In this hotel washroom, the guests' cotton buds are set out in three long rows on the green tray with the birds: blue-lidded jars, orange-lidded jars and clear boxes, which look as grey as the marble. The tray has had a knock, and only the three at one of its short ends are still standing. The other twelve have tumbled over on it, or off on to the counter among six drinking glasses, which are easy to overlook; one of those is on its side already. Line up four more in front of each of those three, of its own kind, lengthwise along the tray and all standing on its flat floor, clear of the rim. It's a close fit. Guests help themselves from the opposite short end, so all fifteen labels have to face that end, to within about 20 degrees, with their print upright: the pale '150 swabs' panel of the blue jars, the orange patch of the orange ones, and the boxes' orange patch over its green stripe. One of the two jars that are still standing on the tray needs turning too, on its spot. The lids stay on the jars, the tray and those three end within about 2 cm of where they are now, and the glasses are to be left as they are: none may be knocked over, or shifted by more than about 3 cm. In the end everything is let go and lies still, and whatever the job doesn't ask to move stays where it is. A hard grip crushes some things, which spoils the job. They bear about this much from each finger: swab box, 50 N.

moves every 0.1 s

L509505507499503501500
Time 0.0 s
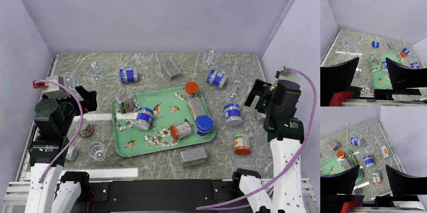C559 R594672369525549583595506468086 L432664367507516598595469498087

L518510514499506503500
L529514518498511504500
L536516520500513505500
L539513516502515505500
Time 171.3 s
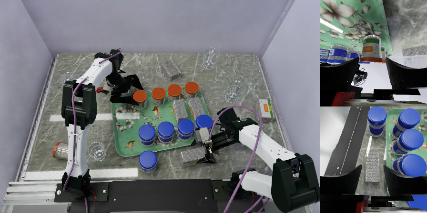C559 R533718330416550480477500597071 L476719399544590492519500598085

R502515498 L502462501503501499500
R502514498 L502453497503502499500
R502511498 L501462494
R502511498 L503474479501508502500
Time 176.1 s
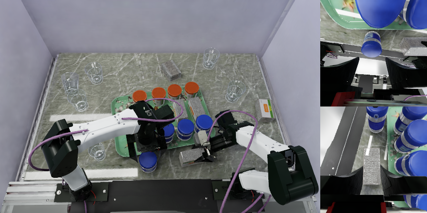C559 R533725330416550480477500597045 L490711325500600499597500522085

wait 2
R500485501499502499490 L499506500
R501470502497504499490 L499513500
R501456504496506499490 L498519500
R500458508498506499490 L500515501
R502463508494510498490 L502511502500499499500
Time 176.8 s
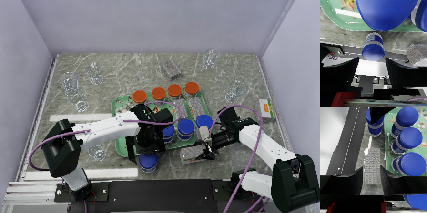C559 R533718330416550482480502598045 L488715324499600499598502522085

R505473503487515496490 L503508503
R507475504482519494490 L502508502
R507473507482521494490 L500508502
R507474509482522493490 L501507502
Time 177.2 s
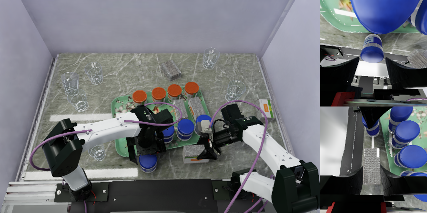C559 R535713330415551486493517598045 L489717324500600499598501522085

R508477509482522493490 L501507501
R508479508481522493490 L501506501
R509481509482523493490 L500506501
R509482509482523493490 L500505501
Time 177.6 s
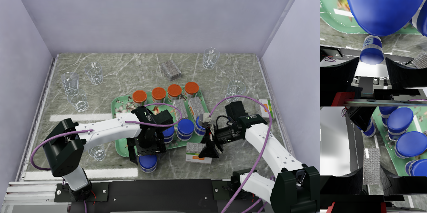C559 R538710331417555492517538591045 L489719324500600499598500522085

R509483509483523492490 L500505501
R508483509483522492490 L500503501
R508484509483522492490 L500502501500500499500
R509485509482523492490
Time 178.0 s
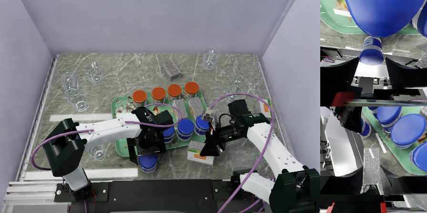C559 R540709332420560497536552577045 L489720324500600499598500522085

R509487509482523492490
R509488508481523492490
R509489508481523491490
R509491507481523491490
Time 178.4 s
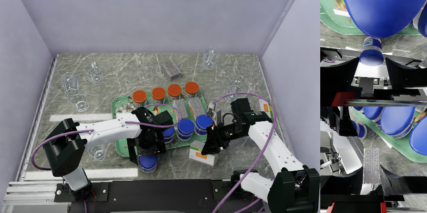C559 R542709332424565499554563556045 L489720324500600500598500522085

R509491506481522491490
R509491506481522491490
R509490507482522491490
R509488510484523490490
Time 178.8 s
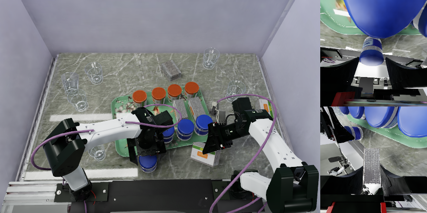C559 R545709331429571499567567531045 L489720324500600499598500522085

R509487512485523490490
R509488511484523490490
R509489509483523490490
R509491506482523490490 L500499499500500500460
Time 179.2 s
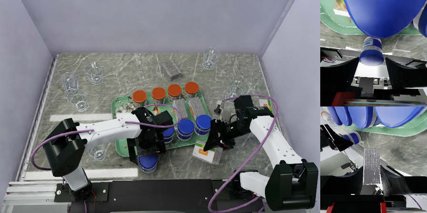C559 R546709333435576499575565509045 L489720324500600499598500522085

R509491505482523490490 L500499500500500500460
R509491505482523490490 L500499500500500500460
R509492506482523489490 L500499500500500500460
R509492506482522489490 L500499500500500500460
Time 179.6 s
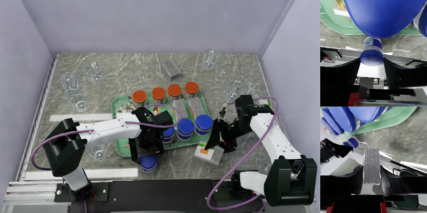C559 R548709332440580496579558482045 L489720324500600499598500522071

R509493506482522489490 L501499500500500500460
R509494506482522489490
R508495506482522488490
R508496506482522488490
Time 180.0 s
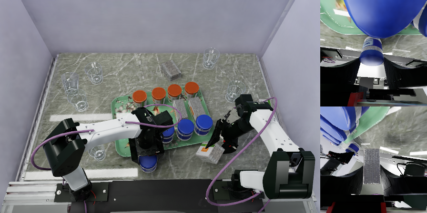C559 R550710332446583491578546457045 L489720324500600499598500522071

R507497506482522488490
R507500506482522488490
R506502505481522487490 L501499501
R505506505481521487490
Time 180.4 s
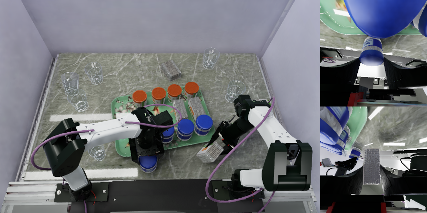C559 R551713332451586483570527434045 L489720324500600499598500522071

R504509505480521487490
R503512504481520487490
R503514504482519488490
R503510504488514490490
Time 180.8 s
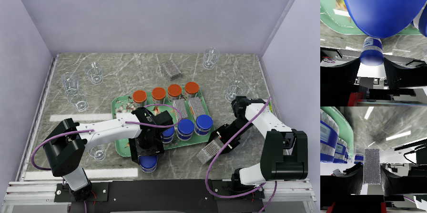C559 R551717333455585474559507420045 L489720324500600499598500522071

R504511503493509492490
R504510503497505494490
R504509502499503495490
R503509502500502495490
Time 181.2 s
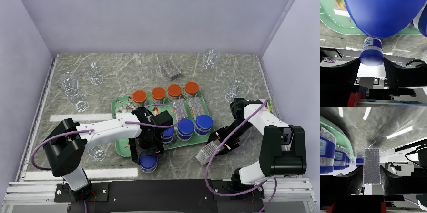C559 R551720333455585472555502417045 L489720324500600499598500522071

R503508503500502496490
R504508503500502496490
R504508503500501496490
R504508503500501496490
